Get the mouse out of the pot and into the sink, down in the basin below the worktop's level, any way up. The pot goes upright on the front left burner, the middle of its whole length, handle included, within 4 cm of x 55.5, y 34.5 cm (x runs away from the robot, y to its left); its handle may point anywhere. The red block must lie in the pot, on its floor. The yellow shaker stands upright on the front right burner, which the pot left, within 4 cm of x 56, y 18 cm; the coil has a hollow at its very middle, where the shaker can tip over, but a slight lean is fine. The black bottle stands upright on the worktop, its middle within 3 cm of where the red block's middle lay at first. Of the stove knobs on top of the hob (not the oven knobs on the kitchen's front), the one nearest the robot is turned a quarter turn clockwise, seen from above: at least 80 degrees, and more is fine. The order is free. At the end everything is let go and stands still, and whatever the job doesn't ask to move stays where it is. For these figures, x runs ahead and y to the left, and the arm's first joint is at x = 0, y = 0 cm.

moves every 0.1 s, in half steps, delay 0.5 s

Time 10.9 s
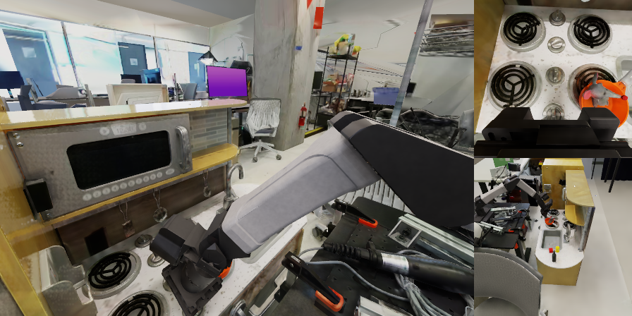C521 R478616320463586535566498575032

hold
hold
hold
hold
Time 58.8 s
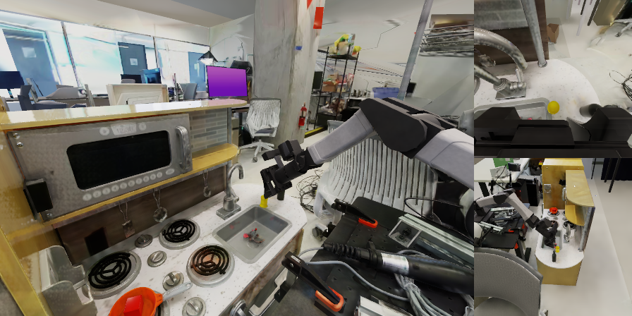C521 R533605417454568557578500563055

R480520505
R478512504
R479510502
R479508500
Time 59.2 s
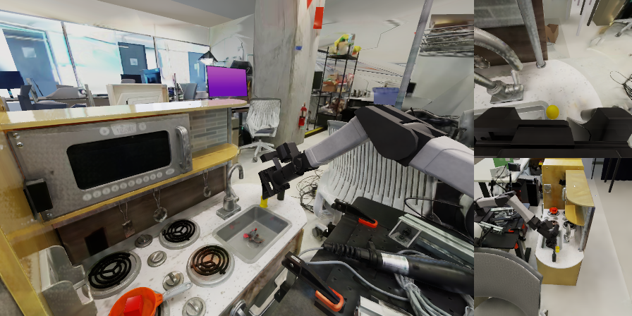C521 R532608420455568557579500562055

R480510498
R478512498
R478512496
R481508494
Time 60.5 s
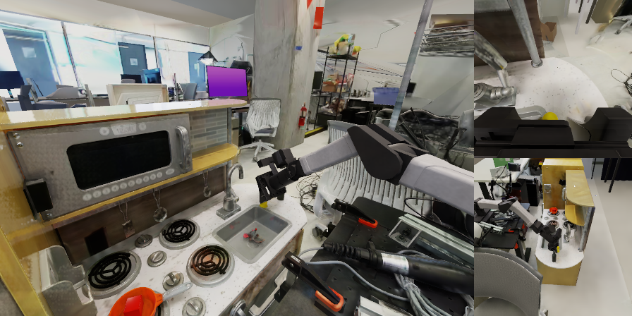C521 R530615423456568558580500560052

R502502501500500500493
R502502501500500500487
R502502501500500500493
R502502501500500500493
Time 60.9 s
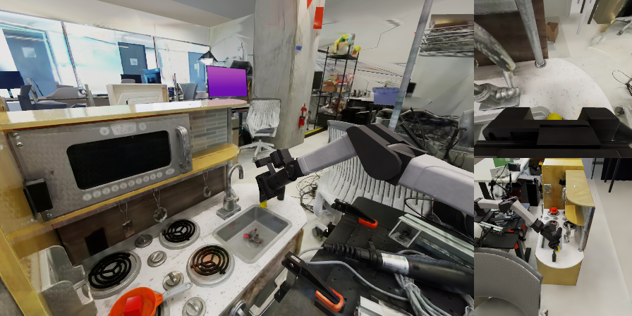C521 R528614422455568557579500562031

R502502501500500500493
hold
hold
hold
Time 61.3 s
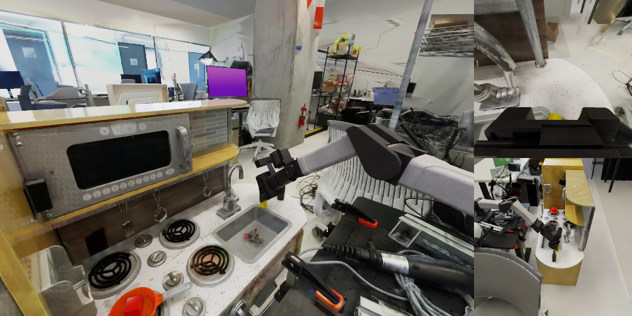C521 R528614422455568557579500562029

R498468508504500501490
R493434517508500502490
R490426507507500504490
R485420500509500505490
R473414478509498505490
R459414461509496505490
R446420441507494504490
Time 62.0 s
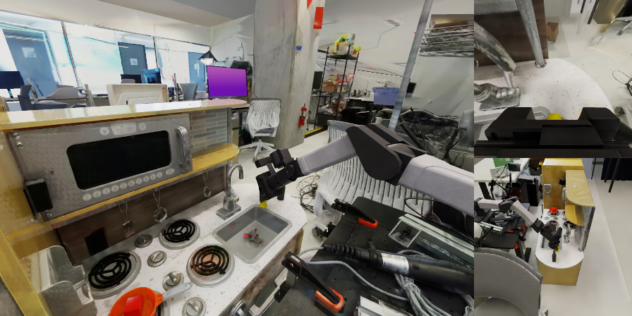C521 R528614422455568557579500562029

R441428429505494504490
R450436434503496503490
R458440436
R460438438505500504490
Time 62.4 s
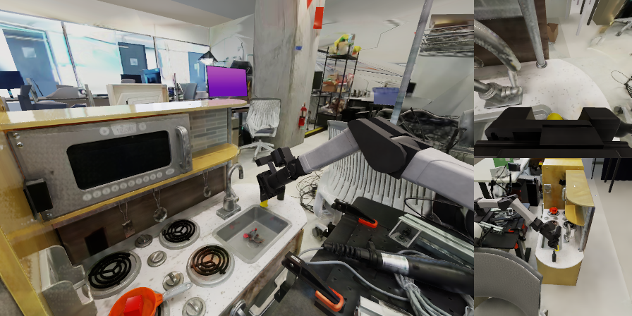C521 R528611420455568558579500562029

R459438434505500504490
R466438453505498506490
R464438450505498506490
R464438446505498506490
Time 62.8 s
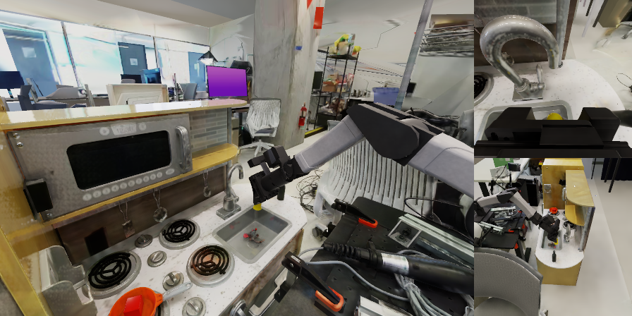C521 R519608407452568556576500565029

R461438434505500506490
R461442447507498506490
R460442443505498506490
R465444442505500506490
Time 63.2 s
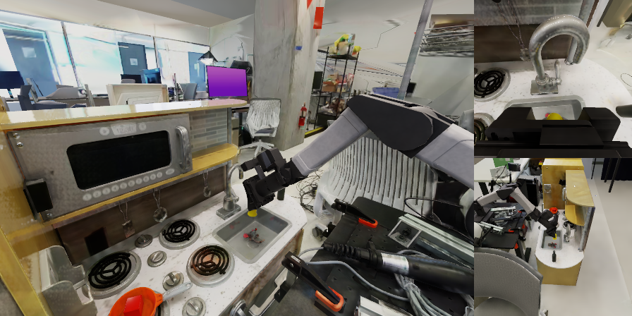C521 R513606397451568554574500567029

R463442433505500506490
R467442449505500506490
R464442446505498506490
R465442442505500506490
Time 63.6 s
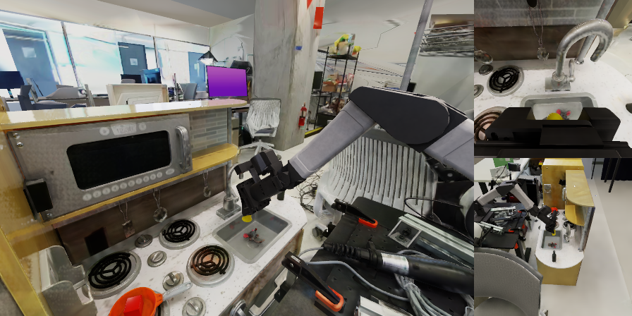C521 R508604386450568553573500569029

R461442433505500506490
R466446444505500506490
R466446444504498507490
R467448442502500507490
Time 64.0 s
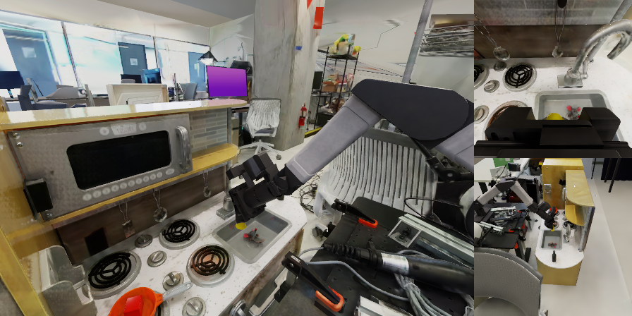C521 R502602376449568552571499570029

R463448433502500507490
R469450447502500507490
R472468446501500504490
R476486447501500502490
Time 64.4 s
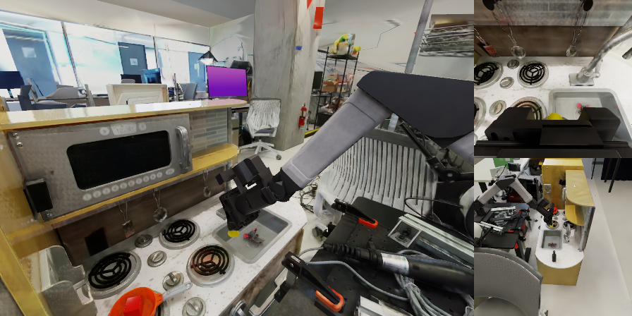C521 R496601365448568551569499572029

R479494450500502500490
R481510451
R484522460499500498490
R491530472
